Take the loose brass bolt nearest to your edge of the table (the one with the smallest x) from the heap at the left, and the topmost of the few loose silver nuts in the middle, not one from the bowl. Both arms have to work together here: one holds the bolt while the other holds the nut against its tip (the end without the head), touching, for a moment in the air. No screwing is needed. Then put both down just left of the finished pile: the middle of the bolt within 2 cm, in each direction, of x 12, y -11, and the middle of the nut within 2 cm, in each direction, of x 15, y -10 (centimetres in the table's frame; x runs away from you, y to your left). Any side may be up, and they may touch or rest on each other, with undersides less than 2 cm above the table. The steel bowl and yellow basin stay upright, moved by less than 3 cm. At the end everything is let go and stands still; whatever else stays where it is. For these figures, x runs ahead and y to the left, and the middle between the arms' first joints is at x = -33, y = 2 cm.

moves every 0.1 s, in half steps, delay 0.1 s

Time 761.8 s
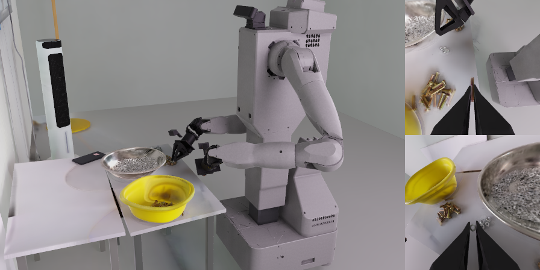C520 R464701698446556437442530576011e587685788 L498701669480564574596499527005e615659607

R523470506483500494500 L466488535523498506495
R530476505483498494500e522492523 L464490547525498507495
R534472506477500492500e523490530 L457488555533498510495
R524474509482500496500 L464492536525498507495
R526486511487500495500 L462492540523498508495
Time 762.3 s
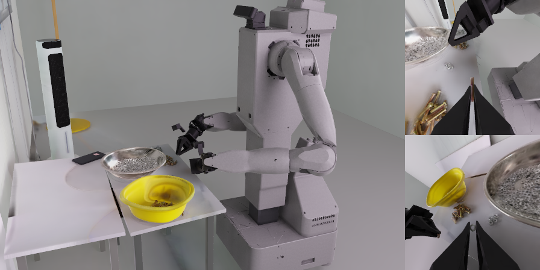C520 R470693699449547428444545569011e591683791 L491700678475546585596498529005e611666615

R530484506484500492500 L460486539524498509495
R530478505483500494500 L458490534524498509495
R521486501489500496500e509494527 L474492525515500505495
R517498495492500497500e499496532 L479490518513500505495
R515504495494498498500 L479492516513500505495
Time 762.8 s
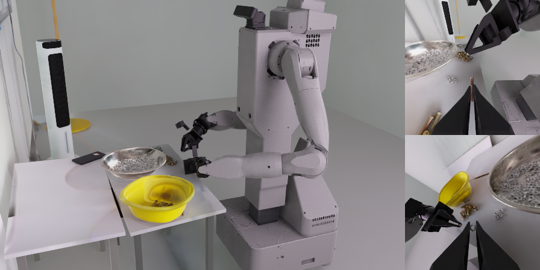C520 R476690701451542423447556564011e597681793 L484699686472530591595497530005e606673624

R513504494492498497500 L477494515513498505495
R513502492492500497500 L479492516511500504495
R513506494494500498500 L482490515509500503495
R513504494e500496519 L483492511509500505495
R511502493494500498500e496498522 L484494509509500505495
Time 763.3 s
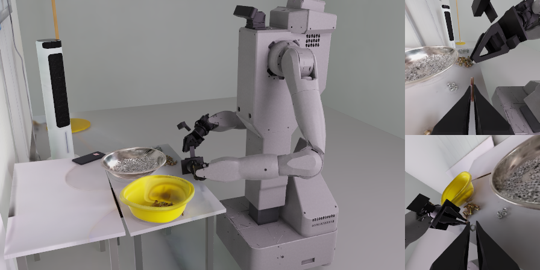C520 R477691700451538422447559561011e598680796 L480699689471521593595497531005e604676628

R512502496 L486494510509500503495
R507502498496500499500 L487492508506500502495
R505504498 L490492505
R503502497 L494494500
L496494499
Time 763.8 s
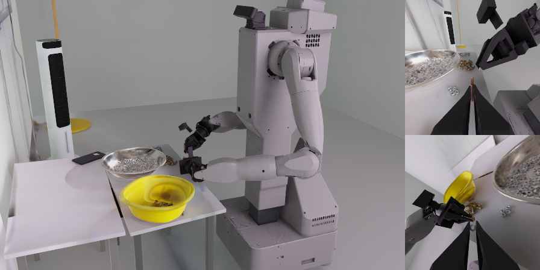C520 R479692699452537420448561560011e598680799 L478698691470517594595497531005e602677631

R503498497 L496496499
R503498497 L496496499
L496496499
L498496499
L498496499
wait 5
R488498491
R478496484
R473494482
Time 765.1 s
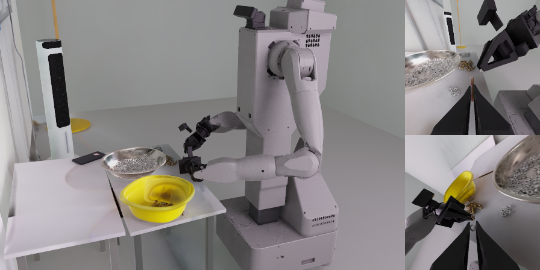C520 R479692699452537420448561560011e598680798 L477698691470517594595497531005e601677631

R479492486e470510500
R490498488e476506508
R493506489
R490510492
R490508492
